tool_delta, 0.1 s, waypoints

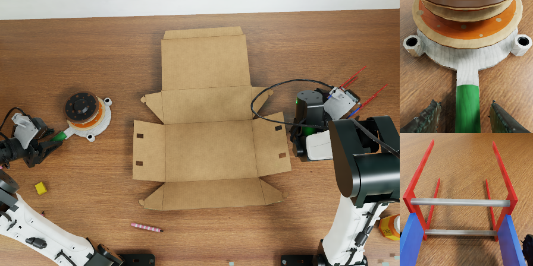R 361 831 399, 74 36 57, 61 -2 -79, 94. L -431 842 320, 58 63 51, 65 2 -76, 44. Camera 867, -3 93 36, 100 3 0

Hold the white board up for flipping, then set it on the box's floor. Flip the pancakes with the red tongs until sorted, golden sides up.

R500496505502500499500 L496502509499503495501
